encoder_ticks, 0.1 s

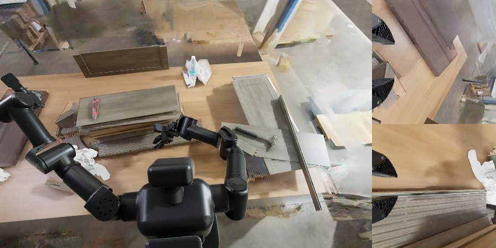R joints 114 -164 -97 -73 -34 27 43, 471 133 88, -6 67 -74, 100 9 0, 29. L joints -103 50 -31 -34 56 73 33, 583 729 485, 54 54 -64, 71 -70 0, 55. Camera -175 -42 1289, 55 -3 -83, -8 -100 -2
3339,181,945,1222,1666,2360,2539,29,876,2619,1695,1666,2680,2876,2419,55

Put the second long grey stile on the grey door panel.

3342,161,949,1262,1674,2341,2548,28,876,2619,1695,1666,2680,2876,2419,55
